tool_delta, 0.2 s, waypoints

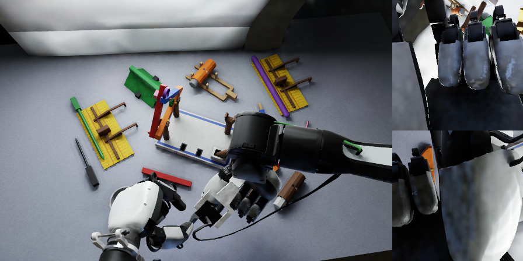R 26 638 107, -71 64 -30, -62 -77 -16, 12, tips 24 92 78, 27 57 84, 23 74 8, 40 72 -2, 58 70 -13. L -21 636 98, 90 38 23, -31 17 94, 24, tips 35 -97 69, 36 -52 76, 15 -76 6, 30 -74 -6, 46 -72 -18. Camera 744, 0 92 40, 100 0 0

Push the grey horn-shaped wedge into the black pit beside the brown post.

R499497472512497468488 L504527482516527503566t498478502i500521505
